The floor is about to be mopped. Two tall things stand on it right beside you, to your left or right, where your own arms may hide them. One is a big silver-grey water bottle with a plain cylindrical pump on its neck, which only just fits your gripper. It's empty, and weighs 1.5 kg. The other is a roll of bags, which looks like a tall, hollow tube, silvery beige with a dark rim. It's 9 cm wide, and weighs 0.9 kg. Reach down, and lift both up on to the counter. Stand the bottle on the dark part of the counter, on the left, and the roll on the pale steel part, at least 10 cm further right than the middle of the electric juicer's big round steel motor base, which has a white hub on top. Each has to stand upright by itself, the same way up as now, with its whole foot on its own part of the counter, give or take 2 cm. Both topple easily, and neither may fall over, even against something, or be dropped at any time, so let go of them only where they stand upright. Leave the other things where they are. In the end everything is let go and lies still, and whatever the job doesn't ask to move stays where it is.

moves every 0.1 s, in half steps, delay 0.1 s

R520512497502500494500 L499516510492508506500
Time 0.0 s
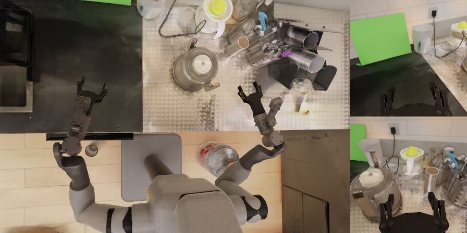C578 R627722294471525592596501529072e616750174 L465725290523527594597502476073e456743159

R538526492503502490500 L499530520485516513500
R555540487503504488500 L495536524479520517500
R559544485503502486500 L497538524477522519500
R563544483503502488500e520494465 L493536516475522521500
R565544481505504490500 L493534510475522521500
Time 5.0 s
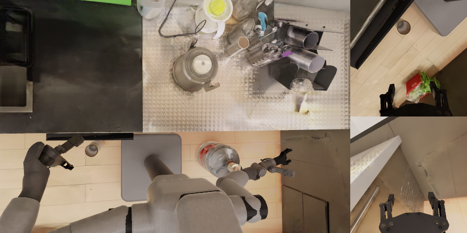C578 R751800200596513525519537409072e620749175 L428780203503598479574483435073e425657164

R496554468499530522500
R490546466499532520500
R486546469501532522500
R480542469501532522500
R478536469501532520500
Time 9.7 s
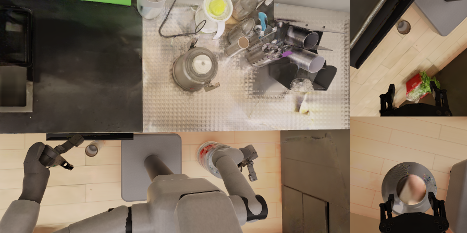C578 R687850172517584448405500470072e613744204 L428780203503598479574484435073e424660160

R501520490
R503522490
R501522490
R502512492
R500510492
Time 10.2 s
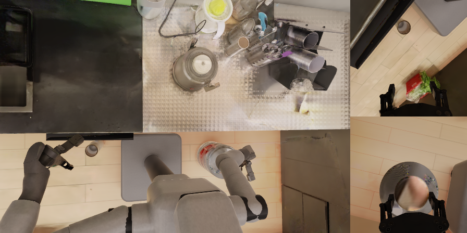C578 R688854171516584448405500470072e617744202 L428780203503598479574484435073e424660160

R502512492
R502514492e518498497
R502512492502502502500
R500514496
R502510498
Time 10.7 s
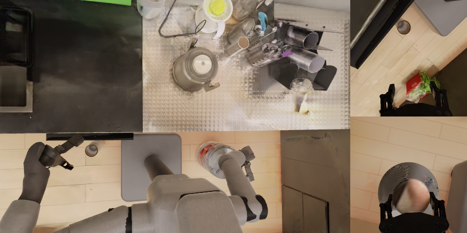C578 R688858170515585449404500471072e620744200 L428780203503598479574484435073e424660160

R500504494
R500500494
R502500496
R502500496
R502500496
R500498496
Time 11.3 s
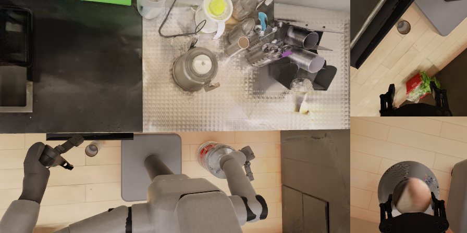C578 R688858170515585449404499471072e621744200 L428780203503598479574484435073e424660160

hold
hold
hold
hold
R498502502500500500460
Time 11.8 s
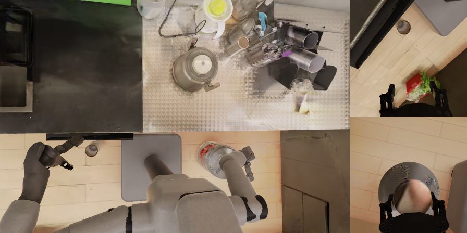C578 R688858170515584449404500471072e621744200 L428780203503598479574484435073e424660160

R500500500500500500460
R502500500500498500460
R502500500500498500460
R500500500500500500460
R500500500500500500460
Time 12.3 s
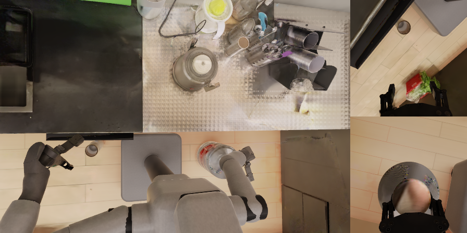C578 R688858169515584449404500471062e621744200 L428780203503598479574484435073e424660160

R500500500500500500460
hold
R500500502
R500500502
hold
R504480500498500498490
R508460498496502498490
R533430488492500496490
R563408477490498493490
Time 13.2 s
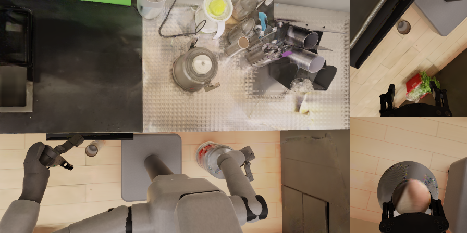C578 R686854170512585448404496471061e618744202 L428780203503598479574484435073e424660160

R590392467489494489490
R598390463489492489490
R598392459489492489490
R598392459489492491490
R600390461489490491490
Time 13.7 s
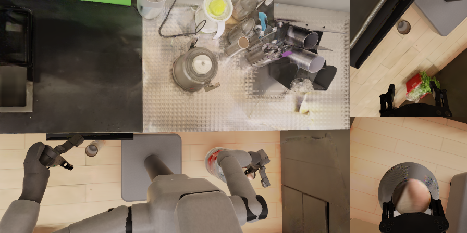C578 R704832163519581444406498465061e619743204 L428780203503598479574484435073e424660160

R602388459487490491490
R602386457487490489490
R600382455487490489490
R596380459487488489490
R594378461485490489490e546482500
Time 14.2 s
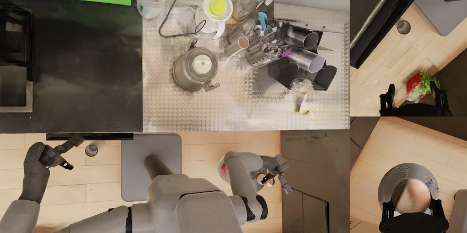C578 R722813157526577443410498456061e627741203 L428780203503598479574484435073e424660160

R592376463485490487490e548478501
R591376471489490487490
R589374477489490487490
R589368475487490487490
R585364476485492487490
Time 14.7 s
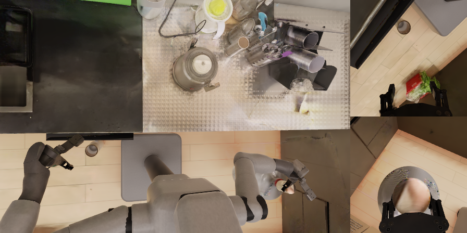C578 R743787152537571441416499445061e638736202 L428780203503598479574484435073e424660160

R581362476485492487490
R579362484485490487490
R575364488485490487490e548462499
R572360490485492485490e548460501
R568360496489492485490
